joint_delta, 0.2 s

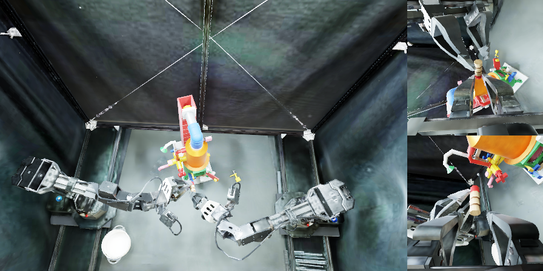R joints 22 1 5 -66 67 165, -5 13 327, 64 64 -42, -15 -44 -89, 32. L joints -12 -18 27 62 37 7, 35 33 320, 37 -83 -41, -33 30 -90, 15. Camera -207 7 1226, 44 -2 -90, 4 -100 4

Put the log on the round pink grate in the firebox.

R494492505503498491501 L502499499498497502485
